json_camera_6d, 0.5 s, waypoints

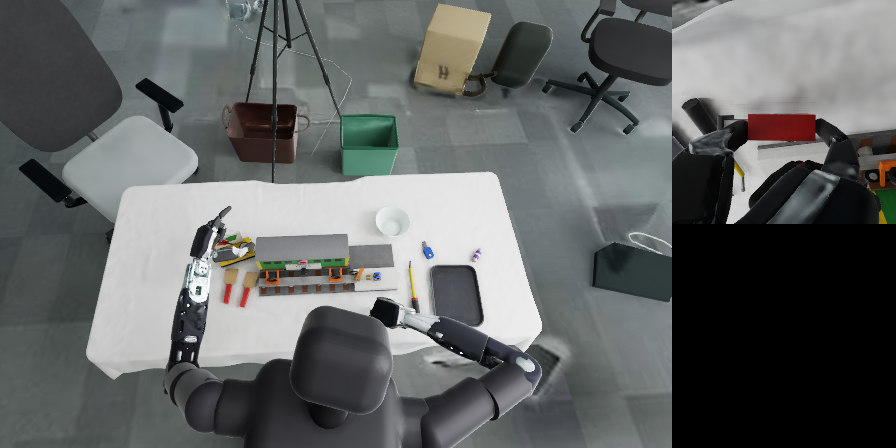R 142 278 1132, 3 13 99, -99 -13 5, 55, tips 17 4 126, 21 86 147, 6 39 86, -11 34 83, -29 33 81. L -270 2 1064, 71 -51 49, -50 -85 -16, 97, tips -35 -22 121, -43 99 140, -11 34 85, 6 36 82, 22 39 80. Camera 1197, 2 -46 -89
{"right": {"position": [0.142, 0.278, 1.132], "rotation": [-0.136, 0.982, -0.128, -0.990, -0.131, 0.050], "gripper": 0.055, "thumb": [0.017, 0.004, 0.126], "index": [0.021, 0.086, 0.147], "middle": [0.006, 0.039, 0.086], "ring": [-0.011, 0.034, 0.083], "little": [-0.029, 0.033, 0.081]}, "left": {"position": [-0.270, 0.002, 1.064], "rotation": [-0.494, 0.134, 0.859, -0.501, -0.851, -0.156], "gripper": 0.097, "thumb": [-0.035, -0.022, 0.121], "index": [-0.043, 0.099, 0.140], "middle": [-0.011, 0.034, 0.085], "ring": [0.006, 0.036, 0.082], "little": [0.022, 0.039, 0.080]}}

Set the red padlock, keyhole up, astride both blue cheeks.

{"right": {"position": [0.142, 0.272, 1.130], "rotation": [-0.139, 0.869, -0.475, -0.990, -0.130, 0.053], "gripper": 0.008, "thumb": [0.017, 0.004, 0.126], "index": [0.021, 0.086, 0.147], "middle": [0.006, 0.039, 0.086], "ring": [-0.011, 0.034, 0.083], "little": [-0.029, 0.033, 0.081]}, "left": {"position": [-0.270, 0.002, 1.064], "rotation": [-0.494, 0.134, 0.859, -0.501, -0.851, -0.156], "gripper": 0.097, "thumb": [-0.035, -0.022, 0.121], "index": [-0.043, 0.099, 0.140], "middle": [-0.011, 0.034, 0.085], "ring": [0.006, 0.036, 0.082], "little": [0.022, 0.039, 0.080]}}
